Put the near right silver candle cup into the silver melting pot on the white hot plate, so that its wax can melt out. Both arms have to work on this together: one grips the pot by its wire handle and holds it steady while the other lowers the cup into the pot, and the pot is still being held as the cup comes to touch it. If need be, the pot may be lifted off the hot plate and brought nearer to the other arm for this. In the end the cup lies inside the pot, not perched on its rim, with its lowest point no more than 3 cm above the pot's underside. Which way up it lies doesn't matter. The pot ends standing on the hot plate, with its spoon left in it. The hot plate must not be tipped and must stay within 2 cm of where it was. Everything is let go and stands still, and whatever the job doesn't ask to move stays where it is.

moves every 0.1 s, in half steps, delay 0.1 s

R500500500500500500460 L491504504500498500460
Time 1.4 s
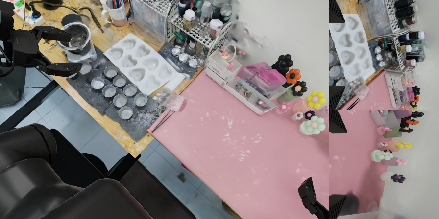C569 R617658253537557573589499455108e531652167 L436631349574558534542500409108e371633259

R500500500500500500460 L479508508500496500460
R500500500500500500460 L454518518500494500463
R500500500500500500460 L438526523500492500478
R500500500500500500460 L413536533499486498493
R500500500500500500469 L399542538499484498500
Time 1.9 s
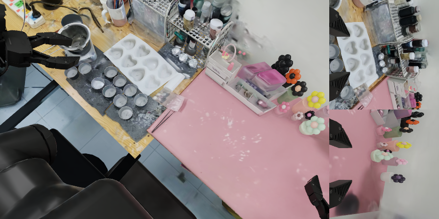C569 R617658253537557573589499455052e531652166 L424635354572558539547501412067e371633256

R500500500500500500481 L387546542497482500500
R500500500500500500493e506496488 L386548543497482500500
Re508496487 L387546542499482498500
R502500496 L392544541499484498500
L408536537500486500500
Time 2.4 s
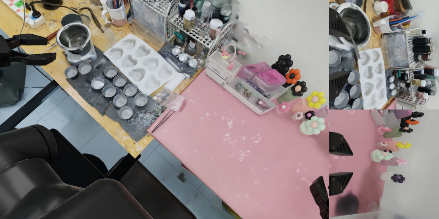C569 R617658253537557573589499455033e531652165 L396646365566557549560500420067e371633255

L423530531500488500500
L448522520500492497500
L465514513499494498500
L483506507
L494500502
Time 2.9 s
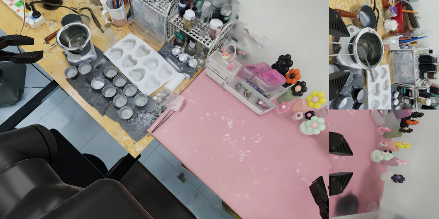C569 R617658253537557573589499455033e532652165 L384651369563557553565500424067e370632257

hold
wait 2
R496500508e501500502
R483496532503494500500e504500509
R463490569506486501500e508502519
R445484601510480500500e516502528
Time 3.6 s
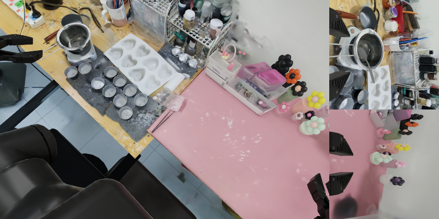C569 R614658259534556575591500458033e533652167 L384651369562557553565500424067e370632258

R422478628513474501500e520500538
R399472647514468502500e524500547
R374464660514464502500e530498555
R350458661513460501500e532494561
R326454655511456502500e531490564
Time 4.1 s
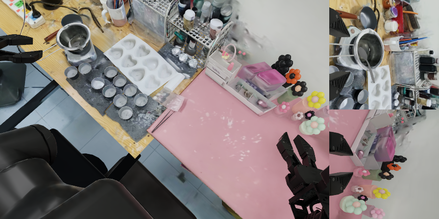C569 R587651294511548587599505485033e538651177 L384651369562557553565500424067e370632258

R305456643510454500500e532488565
R288460624509454499500e532484565
R273472600504454499500e531480564
R271484569500454497500e531476564
R276498541497454492500e530474562
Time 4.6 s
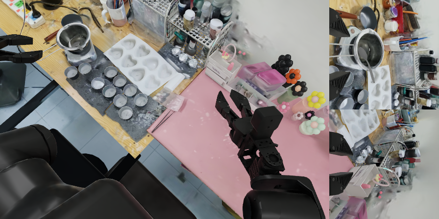C569 R534643322476543587597506523033e546647192 L384651369562557553565500424067e370632258

R286516514493456490500e528472559
R302534493490460490500e525470556
R324548472487464489500e525468551
R348560454485468486500e524468547
R377568443484472485500e520468542
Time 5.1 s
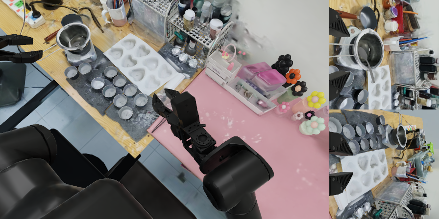C569 R487653318454554571585502553033e552641205 L384651369562557553565500424067e370632258

R404572439484474485500e519470536
R428572441484480485500e517474530
R451566446485484486500e514476527
R466554453489486488500e512480521
R480540465493492490500e508484514
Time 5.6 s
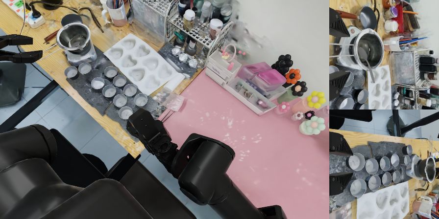C569 R469669304451568554575501567033e555635212 L384651369562557553565500424067e370632258

R490526480495496494500e504490509
R498510494e502496506
hold
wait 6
R492504506 L501508504
R484506512 L501516509500498500500
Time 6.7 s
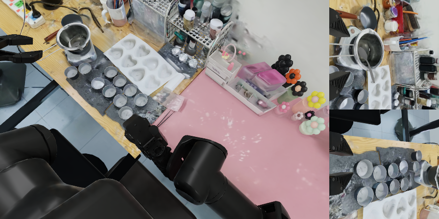C569 R468672302452570552574500568033e555634214 L384651369562557553565500424067e371633258

R470512524 L505536516500494500500
R459518535 L508552524502494499500
R446524544 L512558521
R439528549 L515554517
R454536538e465492540 L511540512
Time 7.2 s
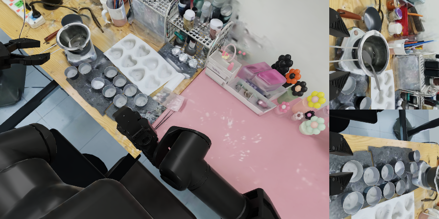C569 R457677311452570552574500568033e549634220 L385662374561557555567501426067e373635259

R469542525e480492527 L507530507
R489540513 L505520506
R494528505 L506518505
R498520501 L504510505
R497518500 L501506502
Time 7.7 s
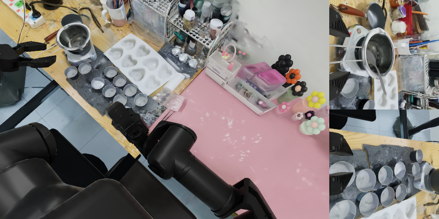C569 R454685315452570552574500568033e544634225 L387667375561557555567500426067e375637260

R499512498
R499506498
hold
hold
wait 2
R500500500499500498467 L500500500500500500460
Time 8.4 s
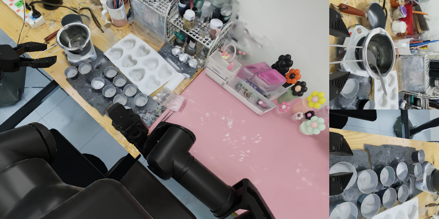C569 R453686314452570552573500568033e544634224 L387667375561557555567500426067e375637260

R500500500499500498467 L500500500500500500460
R500498500500500500476 L500500500500500500460
R503500500500500500489 L500500500500500500461
R501500502500500500489 L500500500500500500471
R500498500500500500489 L500500500500500500471
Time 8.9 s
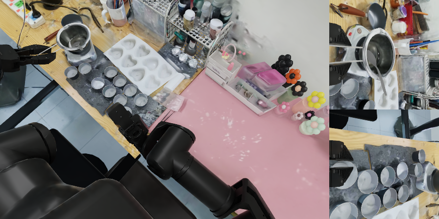C569 R453686314452571552573500568012e544634225 L387668375561557555567500426030e375637260

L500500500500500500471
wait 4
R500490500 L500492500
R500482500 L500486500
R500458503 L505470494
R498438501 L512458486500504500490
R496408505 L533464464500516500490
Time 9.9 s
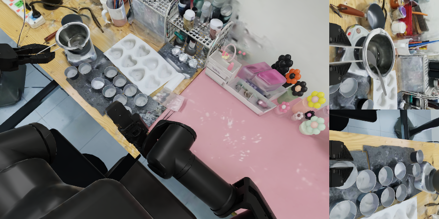C569 R454679314452571551574500568012e545631227 L388663374561557555567499426030e374636258

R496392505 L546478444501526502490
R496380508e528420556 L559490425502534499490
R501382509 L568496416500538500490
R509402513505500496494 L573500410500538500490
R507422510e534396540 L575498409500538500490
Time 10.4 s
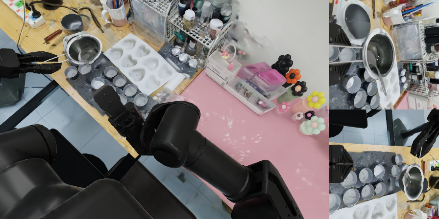C569 R453653314451570551573501568000e549617236 L403661356574557535543500410030e373635252

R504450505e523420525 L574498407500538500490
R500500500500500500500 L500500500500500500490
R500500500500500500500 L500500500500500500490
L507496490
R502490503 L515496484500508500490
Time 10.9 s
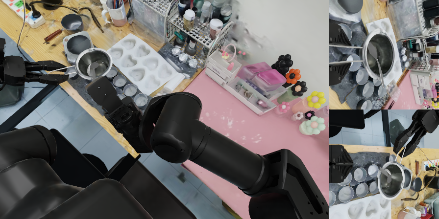C569 R453647314451570552573501568000e553606240 L410662347578558525531500405030e373634248

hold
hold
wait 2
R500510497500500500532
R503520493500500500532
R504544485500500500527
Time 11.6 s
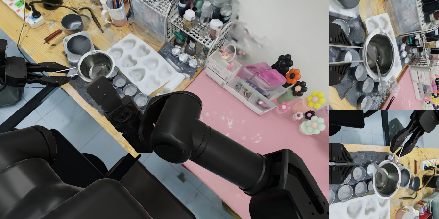C569 R453648314451570552573500568021e554607239 L410661347578558525531500405030e373634248

R506562478500500500511
R508586467e517534468
R510598463e517538463
R510594463
R508580467
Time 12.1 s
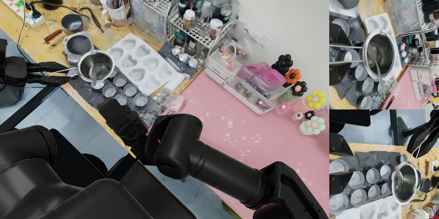C569 R455667308452570553573500568031e557614233 L410661346578558525531500405030e373634248

R504552478
R503536483
R500516493
R499508496
hold
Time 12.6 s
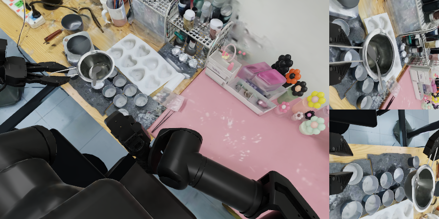C569 R456675304452570552573500568031e557619229 L410661346578558525531500405030e373634248

hold
R495502506
R489506513
R479516525
R470524534
R474534529
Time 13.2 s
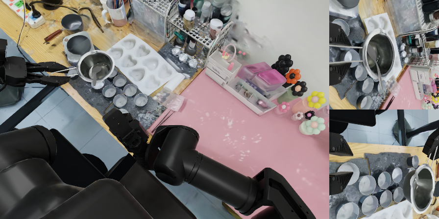C569 R453677308451570552573500568031e555619230 L410661346578558525531500405030e373634248

R481540521
R490536510
R494528505
R497520502
R498518501e488518494
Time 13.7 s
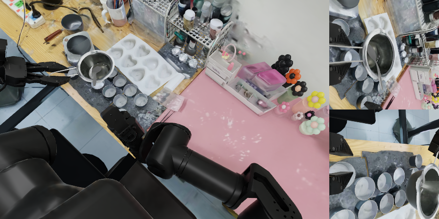C569 R450685312451570552573500568031e550622232 L410661346578558525531500405030e373634248

R498510501e489516495
R497504500
R501500502
hold
hold
R501502502499500498469
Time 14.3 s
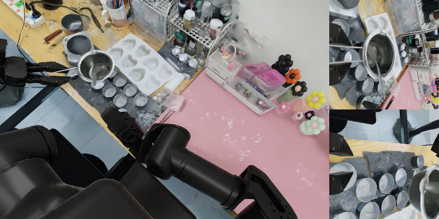C569 R449686312451570552573500568031e549624231 L410661346578558525531500405030e373634248

R501502502499500498469
R498500501500500500477
R501500502500500500490
R501500502500500500490
R501500502500500500490
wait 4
R500494500
R500490500
R500482500
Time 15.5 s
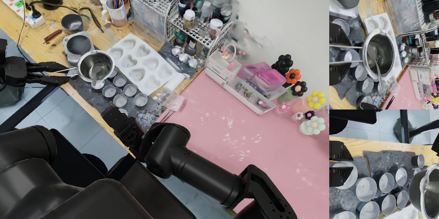C569 R450685312451570552573501568011e549623232 L410661346578558525531500405030e373634248

R499478498
R499484498
R499494498
hold
hold
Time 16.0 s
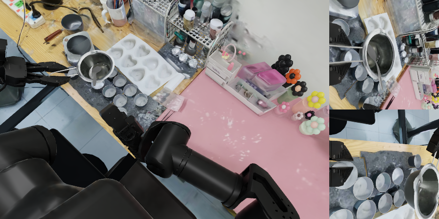C569 R450682312451570552573500568011e549622232 L410661346578558525531500405030e373634248

R499490498
R500482500
R500460503
R498446501 Le483478493
R497418502 Le480474492
R500402503 L498506497
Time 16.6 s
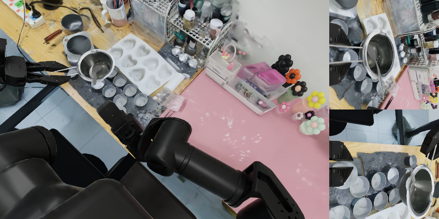C569 R450675311452571551573501568011e550619234 L410661347578558525531500405030e372632247

R500390507 L506502491500502500490
R502392506 L511500485502506499490
R499408506 L521498468502512499490
R499422506 L529500454499516498490e479468481
R502448506e515430521 L541500434499526498490e475458476
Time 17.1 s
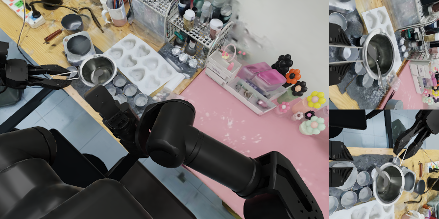C569 R450650312451571551573502568011e552608240 L414661341580557519523500403030e371630245

R502468503e511448512 L547502419498532501490
R503488500 L556500410499534498490
R503496500 L558498409499534498490
L548498423499528498490e473446483
L540498436500522500490e466438490
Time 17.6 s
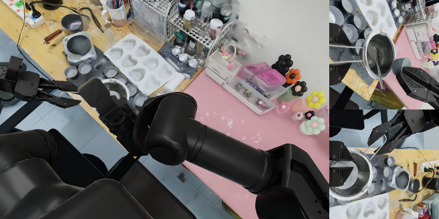C569 R450645312451570552573500568011e554600242 L427661321582557497495501400030e368625240

Re504484502 L525502452498516501490
Re504482502 L519500469499510498490
L509498486e485472503
L503498493e485474503
hold
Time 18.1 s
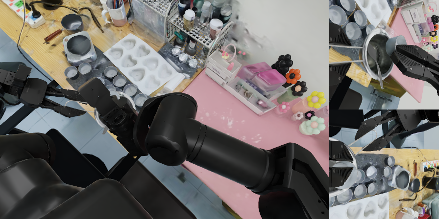C569 R450645312452571552573500568011e554598242 L430661314581558489487501401030e365618239

hold
hold
hold
hold
hold
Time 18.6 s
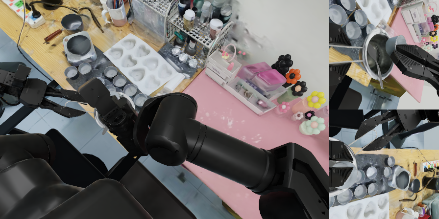C569 R450645312452570552573500568011e554598242 L430661314581557490487500401030e364616239

hold
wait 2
R501512502
R503522500
R504544499
R503558498
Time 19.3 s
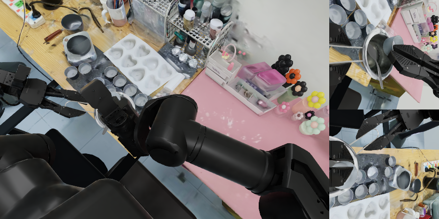C569 R451649312451570552573500568011e555600241 L430661314581557490487500401030e364616239

R502552496
R500536497
R501524502
R501522502
R501514502
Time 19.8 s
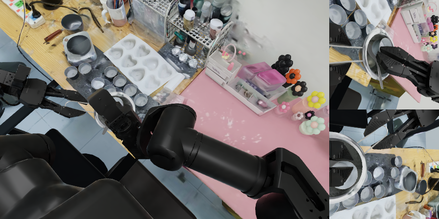C569 R451658312451570552573500568011e555604240 L430661314581557490487500401030e364616239

R501506502
hold
hold
R501500502500502500519
R501500502500502500519
R500498500500500500517
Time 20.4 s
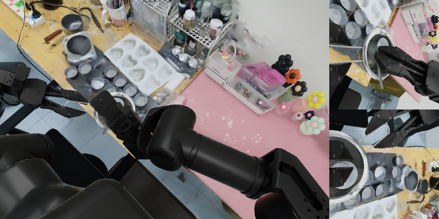C569 R451659312452571552574500568022e555605240 L430661314581557490487500401030e364616239

R500498500500500500507
R502490499
R503484498
R507464493
R513452488
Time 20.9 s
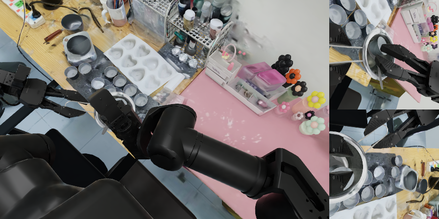C569 R451656311452571552574501568028e556603239 L430661314581557490487500401030e364616239

R525438477
R536434464
R539444462
R537456466
R527474476
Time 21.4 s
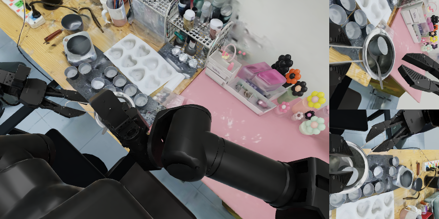C569 R459642303452571552574501568028e562597236 L430661314581557490487500401030e364616239

R517482483
R507492490e511482495
R505496496e506484498
hold
hold
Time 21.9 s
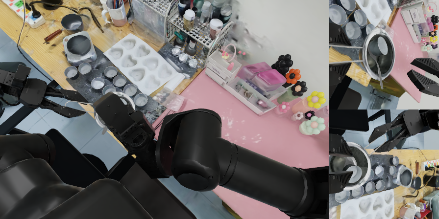C569 R461640301452570552574500567028e566594234 L430661314581557490487500401030e364616239

hold
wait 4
R500500500500500500540 L496500508500498500490
R500500500500500500540 L491500514500494500490
R500500500500500500540 L479500532500488500490
R500500500500500500540 L470500544500482500490e491488509
